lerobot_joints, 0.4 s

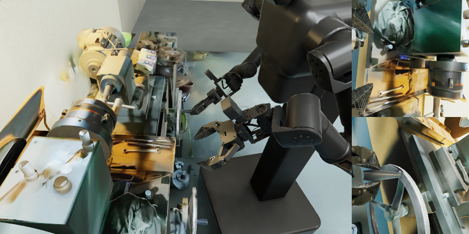R joints 48 -27 18 -118 -47 -7 -20, 252 -194 -19, 80 10 -60, -21 -88 -43, 24. L joints 23 18 19 -160 53 78 22, 371 222 196, 79 -14 -60, -16 -99 2, 95. Camera 516 666 790, -15 -71 -68, -98 19 2
{"right_j1.pos": 47.5, "right_j2.pos": -27.1, "right_j3.pos": 17.9, "right_j4.pos": -118.1, "right_j5.pos": -46.9, "right_j6.pos": -7.0, "right_j7.pos": -19.7, "right_grip.pos": 25, "left_j1.pos": 22.7, "left_j2.pos": 18.0, "left_j3.pos": 19.3, "left_j4.pos": -160.1, "left_j5.pos": 52.5, "left_j6.pos": 78.5, "left_j7.pos": 22.2, "left_grip.pos": 100}

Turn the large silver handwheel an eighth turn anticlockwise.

{"right_j1.pos": 37.7, "right_j2.pos": -18.1, "right_j3.pos": 26.5, "right_j4.pos": -111.8, "right_j5.pos": -30.9, "right_j6.pos": 1.1, "right_j7.pos": -35.7, "right_grip.pos": 14, "left_j1.pos": 22.7, "left_j2.pos": 18.0, "left_j3.pos": 19.3, "left_j4.pos": -160.1, "left_j5.pos": 52.5, "left_j6.pos": 78.5, "left_j7.pos": 22.2, "left_grip.pos": 100}
